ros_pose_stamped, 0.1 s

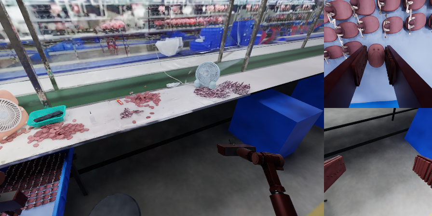R 698 -386 -28, 79 1 -62, 1 -100 0, 92. L 395 722 -173, 7 2 -100, 22 -98 0, 23. Base. Camera 54 0 680, 83 0 -56, 0 -100 0
right_pose: {position: {x: 0.6982, y: -0.3862, z: -0.0277}, orientation: {x: -0.899, y: -0.005, z: -0.437, w: 0.003}}
right_gripper: {position: 0.0920}
left_pose: {position: {x: 0.3950, y: 0.7215, z: -0.1726}, orientation: {x: -0.994, y: -0.108, z: -0.035, w: 0.005}}
left_gripper: {position: 0.0229}
base: {forward: 0.0000, left: 0.0000, turn_left: 0.000}

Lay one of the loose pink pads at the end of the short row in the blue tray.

right_pose: {position: {x: 0.6982, y: -0.3862, z: -0.0277}, orientation: {x: -0.899, y: -0.005, z: -0.438, w: 0.002}}
left_pose: {position: {x: 0.3963, y: 0.7224, z: -0.1736}, orientation: {x: -0.993, y: -0.108, z: -0.037, w: 0.005}}
left_gripper: {position: 0.0175}
